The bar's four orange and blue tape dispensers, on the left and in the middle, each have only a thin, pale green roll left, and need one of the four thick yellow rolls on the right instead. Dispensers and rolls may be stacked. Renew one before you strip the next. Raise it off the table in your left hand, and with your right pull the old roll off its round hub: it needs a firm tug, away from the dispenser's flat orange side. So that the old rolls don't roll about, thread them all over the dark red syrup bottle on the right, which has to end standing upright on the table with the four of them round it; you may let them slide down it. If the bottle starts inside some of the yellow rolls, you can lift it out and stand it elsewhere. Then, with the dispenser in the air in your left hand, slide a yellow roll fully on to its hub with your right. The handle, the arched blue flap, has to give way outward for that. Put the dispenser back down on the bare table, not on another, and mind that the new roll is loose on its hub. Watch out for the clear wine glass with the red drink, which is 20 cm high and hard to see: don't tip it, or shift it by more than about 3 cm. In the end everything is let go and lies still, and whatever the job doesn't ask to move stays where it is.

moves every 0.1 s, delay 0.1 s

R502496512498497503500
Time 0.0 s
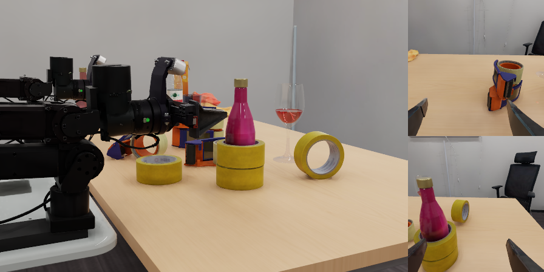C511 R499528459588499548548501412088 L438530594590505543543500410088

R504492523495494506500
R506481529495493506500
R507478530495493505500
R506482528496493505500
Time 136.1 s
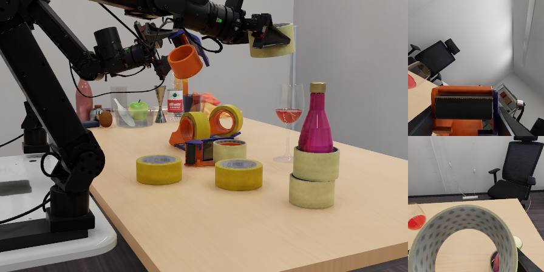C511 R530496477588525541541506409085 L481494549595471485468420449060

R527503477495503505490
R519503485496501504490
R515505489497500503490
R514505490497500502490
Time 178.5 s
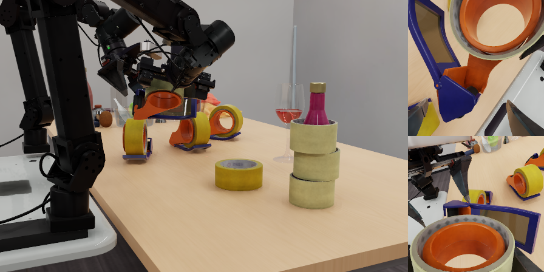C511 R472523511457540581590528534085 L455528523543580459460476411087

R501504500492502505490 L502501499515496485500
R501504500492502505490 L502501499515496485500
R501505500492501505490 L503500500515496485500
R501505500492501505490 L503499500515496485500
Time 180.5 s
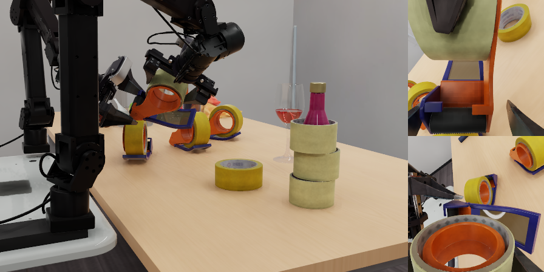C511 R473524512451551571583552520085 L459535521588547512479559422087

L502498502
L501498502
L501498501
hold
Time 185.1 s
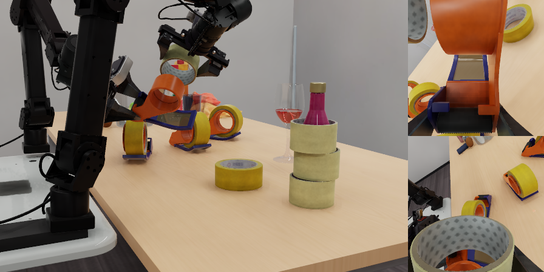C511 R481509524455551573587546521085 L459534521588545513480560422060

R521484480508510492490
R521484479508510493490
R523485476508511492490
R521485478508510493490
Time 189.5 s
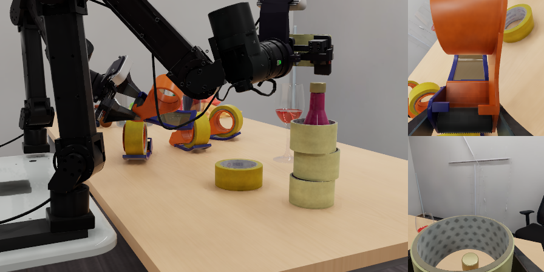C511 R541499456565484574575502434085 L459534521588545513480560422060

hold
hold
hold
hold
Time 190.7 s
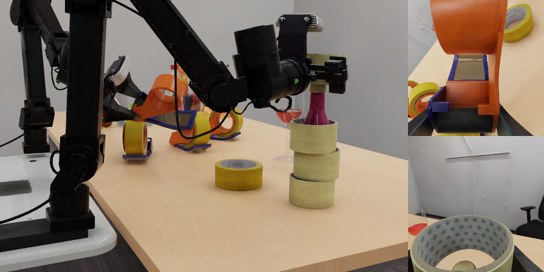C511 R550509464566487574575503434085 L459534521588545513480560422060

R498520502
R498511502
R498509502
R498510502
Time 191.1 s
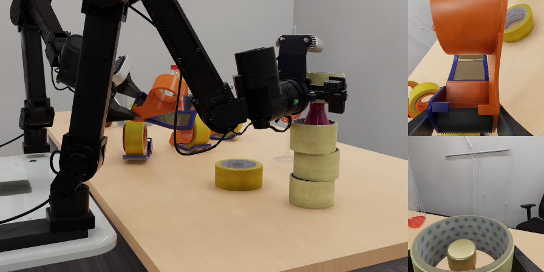C511 R550516464566487574575502433085 L459534521588545513480560422060

R499512502
R499509502
R498508502
R498509502
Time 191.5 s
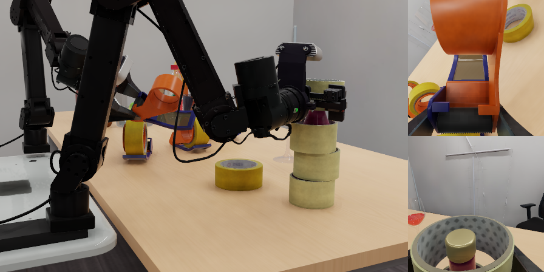C511 R550519464566487574575502433085 L459534521588545513480560422060

R498509502
R498508502
R498504502
R499502502
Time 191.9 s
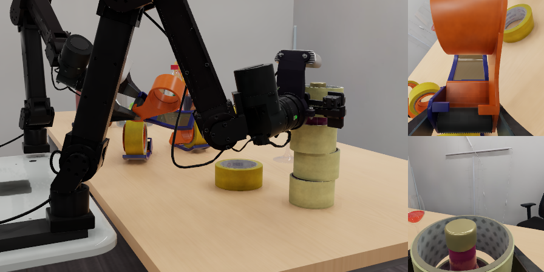C511 R550522465566487574575502434085 L459534521588545513480560422060

R499501501
R499501502
R499501502
R499501501
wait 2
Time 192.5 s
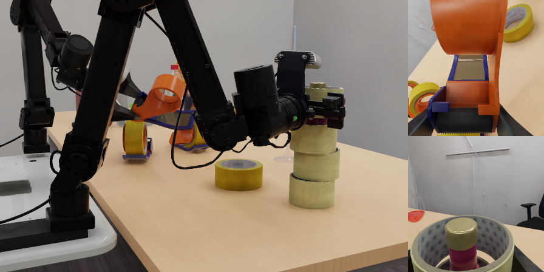C511 R549522465566486574575502434085 L459534521588545513480560422060

hold
hold
hold
R499501501500500500514 L505498504505500499490
L511496507510501498490
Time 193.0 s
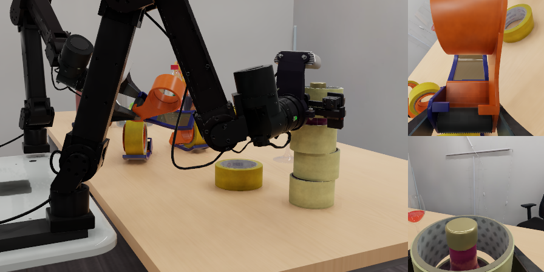C511 R549522465566486574575502434085 L459534521588545513480560423060

R493497494 L519494512516502495490
R488494486 L524493514520502494490
R481489478 L525491514521503494490
R477487475 L525490513520503494490
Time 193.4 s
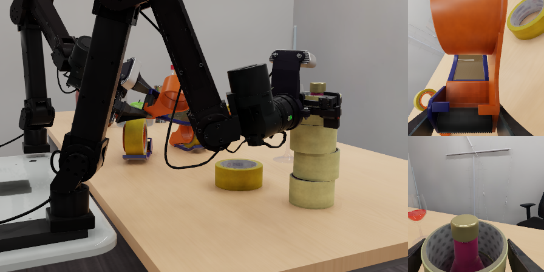C511 R546521461566486574575501433087 L467533526591537519482575436060

R483490483 L517493508514503495490
R478497490498500504500 L516493506514503496490
R469503491495500508500 L519493508516503495490
R474505492495500507500 L517494507513503496490
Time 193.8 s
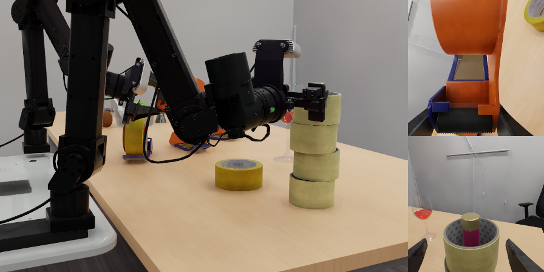C511 R537518455567488574574502433087 L474530531593527523486587454060

R475513498493501510500 L517493506513504496490
R470519502490503513500 L520492506515504495490
R475518503491502512500 L517494505513504496490
R476523503490503514500 L518492505514504495490
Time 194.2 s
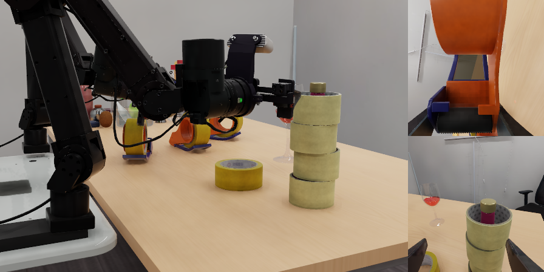C511 R526520454568502573573502432087 L481528535595518526490595471060

R472525505488504516500 L522491507517505494490
R479519504491502512500 L516493504513504496490
R481522505491503514500 L517491504514505495490
R478520508488504515500 L522490506517506494490
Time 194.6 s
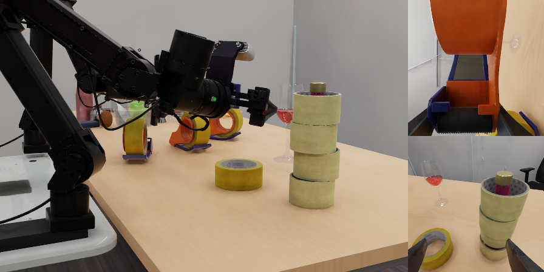C511 R517526456569522569570504429087 L487526539596509526494599489060

R477522512486503517500 L517491504512504495490
R480526512485504518500 L507492497505503497490
R487526514485504518500 L502494493500504498490
R492523516485505517500 L501497494499503499490
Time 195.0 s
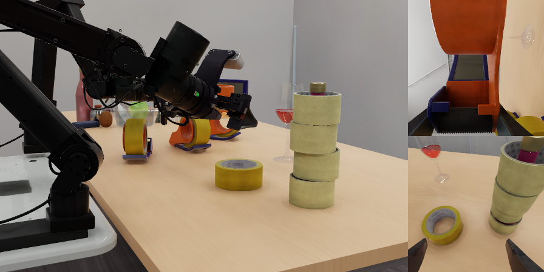C511 R509533461564546561567504426087 L492525542597503526497600502060

R497522518486506517500 L501497494499503499490
R501521518486506517500 L501497495499503499490
R505519518487506516500 L501497496
R506516516488505513500 L501497498
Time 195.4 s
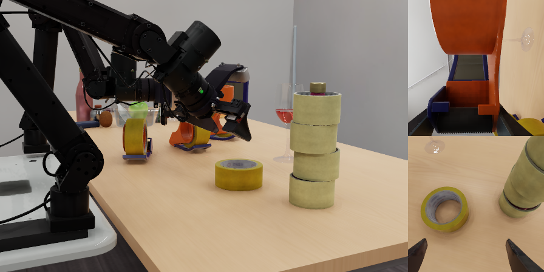C511 R509541470554569547563503423087 L492525541597503524497600502060

R504513513491504511500 L501498499
R504510510493503509500
R503508508494503507500
R503506507495502506500
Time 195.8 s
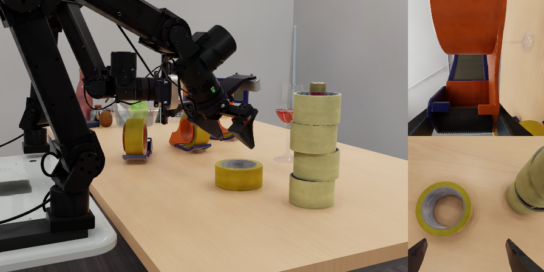C511 R511546475546581537560502420087 L492524541597502523497600502060

R502505505496502505500
R501504504496502504500
R501504504496502504500
R501504504497501504500
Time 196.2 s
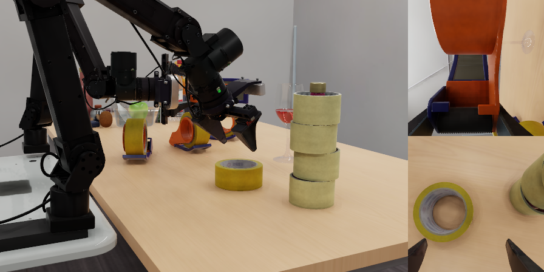C511 R512547478542585532559501419087 L492524541597502523498600502060

R501505504497501504500
R500503502498501503500
hold
R499500498
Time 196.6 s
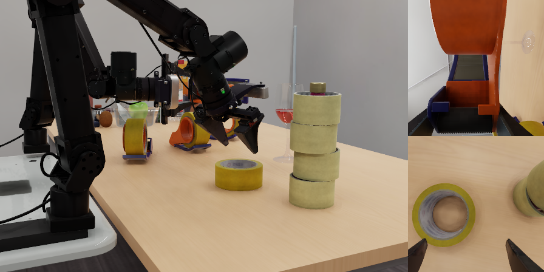C511 R513549480540587530559501419087 L492524541597502523498600502060

hold
R499500498
hold
hold
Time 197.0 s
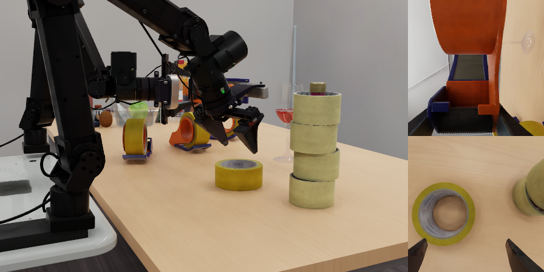C511 R513549480539587530558501419087 L492524541597502523498600501060

hold
R504508502499500500460
R509516505499500499460
R512519507500500498467
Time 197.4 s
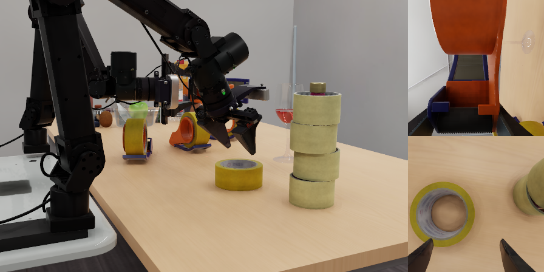C511 R514551480539588528558501419064 L492524541597502523498600501060

R511518507501500498486
R510515506501500498495
R507511504
R506508503
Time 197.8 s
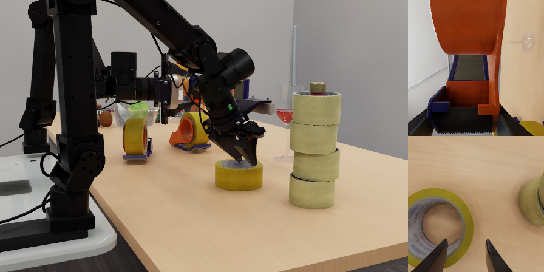C511 R517557482540587528558500418041 L492524541597502523498600501060

R505508503
R504508503
R504507502
R504507502
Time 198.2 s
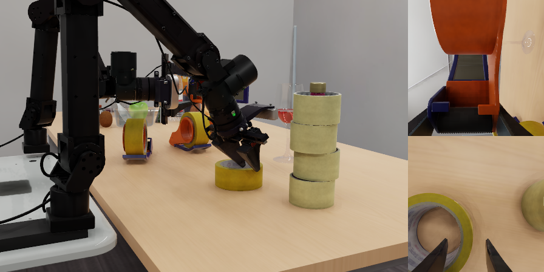C511 R519560483540587529558500418041 L492524541597502523498600501060

R503507503
R502506502
R501503501
hold
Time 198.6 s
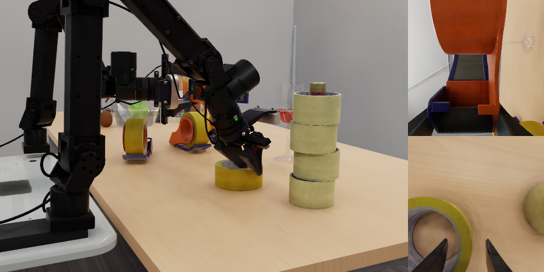C511 R520562484541587529557500418041 L492524541597502523498600501060

hold
hold
R500501500500499500460
R500501500500499500460
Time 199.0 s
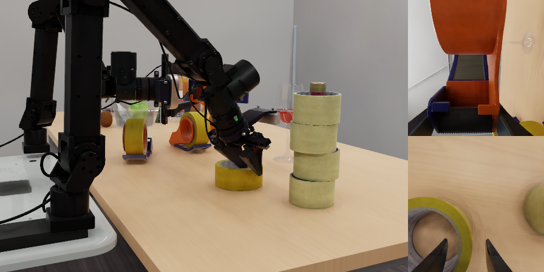C511 R520562484541587529557500418033 L492524541597502523498600501060

R500501500500499500475
R499501500500500500487
R499501500500500500488
R500501500500500500489
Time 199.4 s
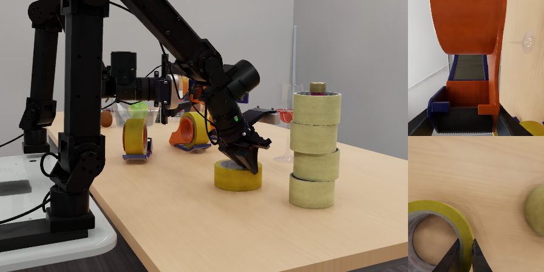C511 R520562484541587529558500419012 L492524541597502523498600501060

hold
R500490499
R500480500
R495463499
R495447500
R487441499501499499490
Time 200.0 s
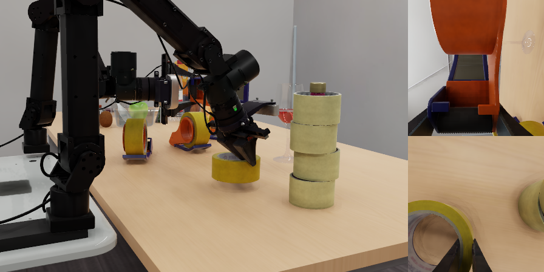C511 R519555483540588528558499419012 L492524541597502523498600501060

R480442497
R475444496500498501490
R476444496
R476443497501498501490
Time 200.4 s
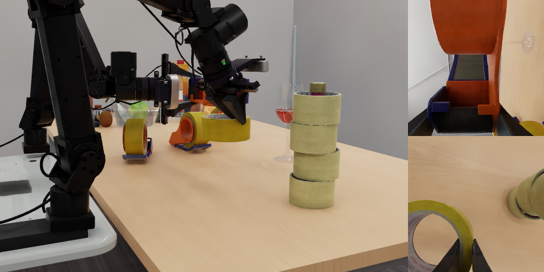C511 R512534482539587529560499420012 L492524541597502523498600501060

R476443498
R476443500501498501490
R476444501500498501490
R478447510500497501490
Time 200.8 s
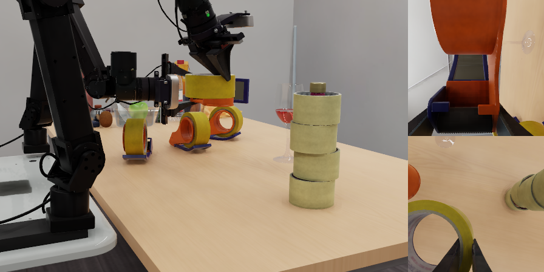C511 R504512482538587531563500422012 L492524541597502523498600501060

R480451518500496502490
R490473528500496502490
R499493532500497502490
R504502532
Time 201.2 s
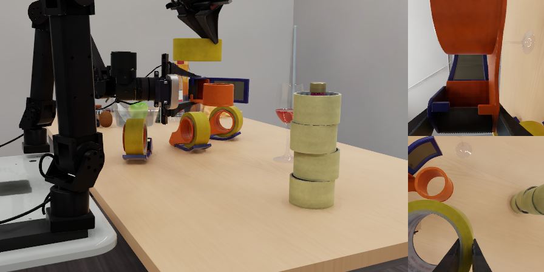C511 R499497491535588533568501426012 L492524541597502523498600501060

R503498521
R504498515502500499490
R506500514502499499490
R506503516
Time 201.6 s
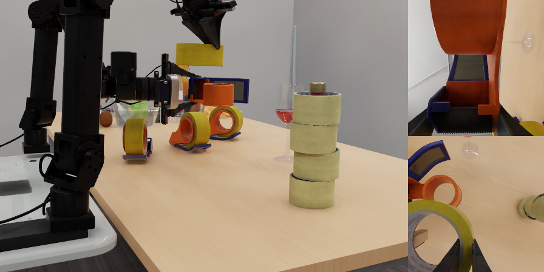C511 R501500499533589531568501427012 L492524541597502523498600501060

R505501515
R504498513502499498490
R503498511
R503497510
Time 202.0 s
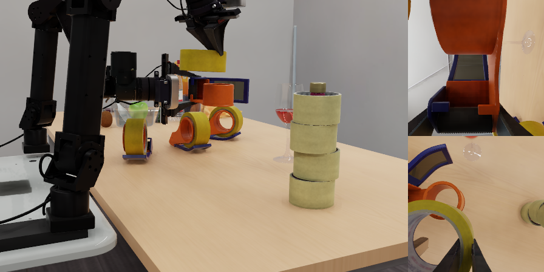C511 R503503504532590531569500428012 L492524541597502523498600501060

R503496509503500499490
R504497509503500499490
R503497509503499499490
R502495507503499499490
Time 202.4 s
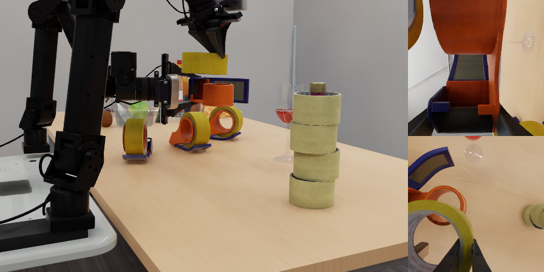C511 R504504506532590531570500428012 L492524541597502523498600501060

R500493504503500499490
R500493503503500499490
R500493503503500499490
R500493503
R500493503503500498490
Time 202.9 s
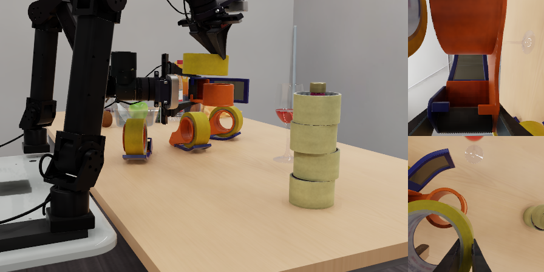C511 R504504507532590531570500428011 L492524541597502523498600501060

R499495502
R499496501
R500498499
hold
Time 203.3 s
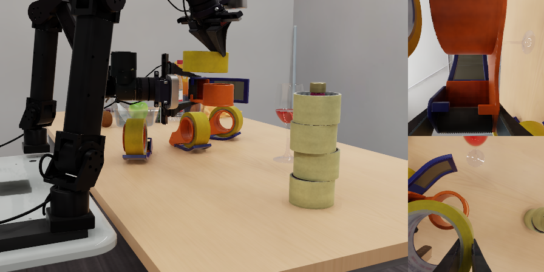C511 R504503508533588533570501429011 L492524541597502523498600501060

hold
R506504504504500496490
R511508508508500493490
R516508512510501490490
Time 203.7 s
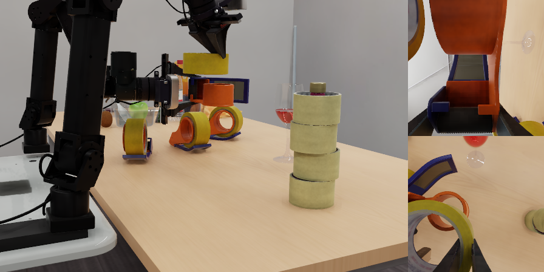C511 R504505508534587536570501429011 L492524541597502523498600501060

R518505515512501489490
R513507511508500492490
R508508507504500496490
R506507505
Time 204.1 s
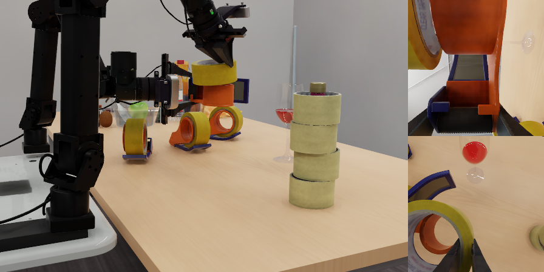C511 R509509512542579544569502428011 L492524541597502523498600501060

R506505505
R507503506
R508505507
R507506506497499502490
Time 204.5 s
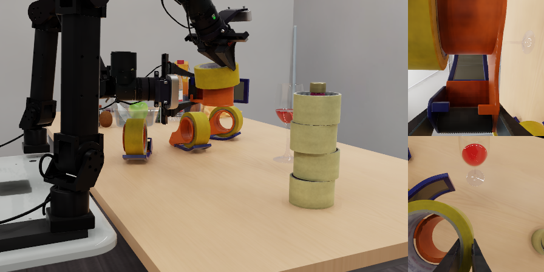C511 R510511513543578544569503428011 L492524541597502523498600501060

R505505505495499505490
R503505502493500507490
R501506500492500508490
R500507499494500506490
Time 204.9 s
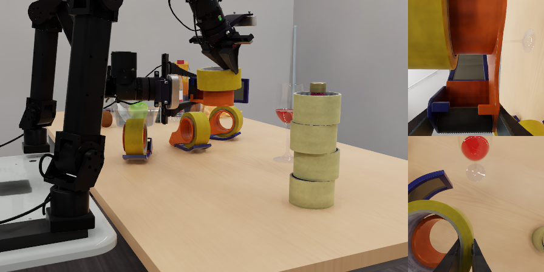C511 R512513515538584539570502428011 L492524541597502523498600501060

R499509498497500504490
R499509499498500502490
R499510500
R500508500499500502490
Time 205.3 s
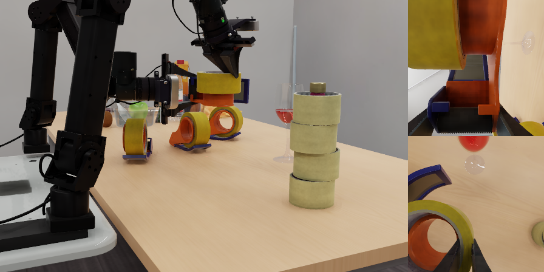C511 R511515514534587535569502428011 L492524541597502522498600501060

R500504501
R500502501
R500502500
hold
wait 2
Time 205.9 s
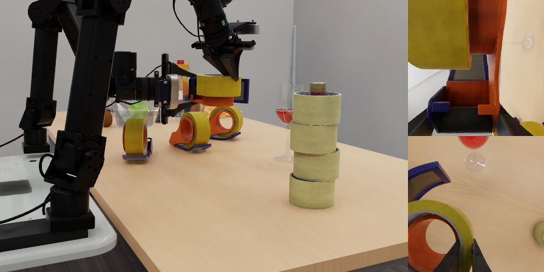C511 R512517514533588535569502428011 L492524541597502522498600501060

hold
hold
hold
R500500500500500500522
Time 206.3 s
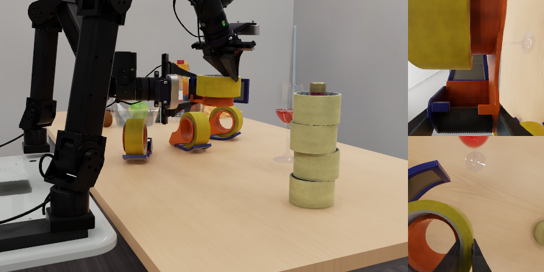C511 R511517514533588535569503428011 L492524541597502522498600501060

R500500500500500500522
R500500500500500499515
R500502499 L500496500
R499502499 L500495500
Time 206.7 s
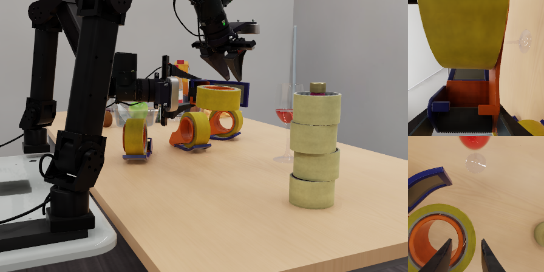C511 R512517514533587536569503428031 L492525541597504522496600503060

L500496500
L500497500
R500480499 L500498500
R500460499
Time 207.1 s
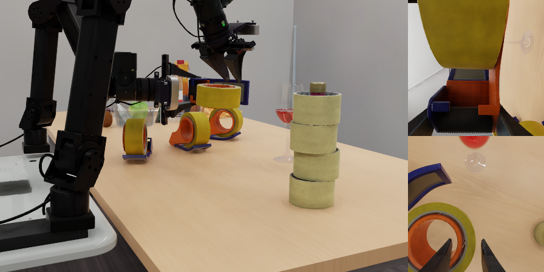C511 R512516514533587535569503428031 L492525541597502522497600502060

R499471498
R497496496497500502500
R498509498496500503500
R500505500
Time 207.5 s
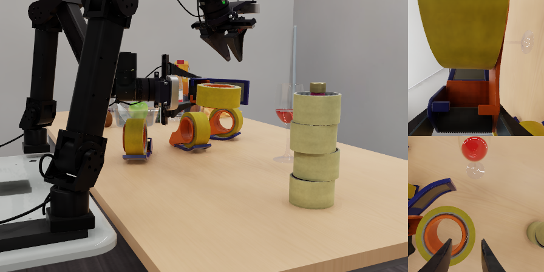C511 R512506514534587536569503428031 L492525541597502522497600502060

hold
R500502500
R500503500
R500502500
